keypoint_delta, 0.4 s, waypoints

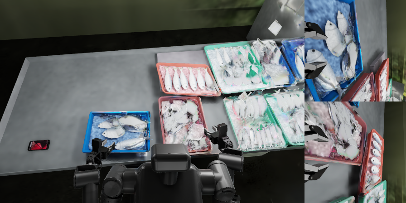R 354 1148 471, -26 54 80, 96 3 29, 54. L -299 1157 384, 29 57 77, 95 -7 -31, 53. Camera 1321, -2 86 51, 100 2 0

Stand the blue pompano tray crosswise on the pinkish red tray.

R380524529464455489419490488 L374514554518455507558487494
